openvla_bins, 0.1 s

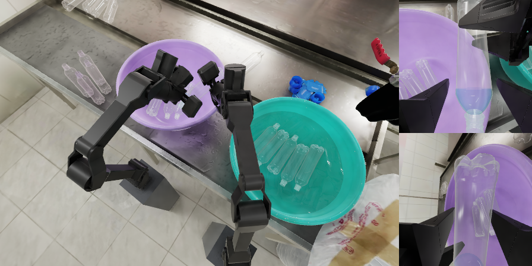R 32 -182 698, -37 -51 77, 44 64 64, 49. L -31 -128 686, 55 -2 84, 65 64 -41, 73. Camera 840, 1 -41 -91

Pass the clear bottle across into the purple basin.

128 128 128 128 128 128 130 128 128 128 128 128 128 198
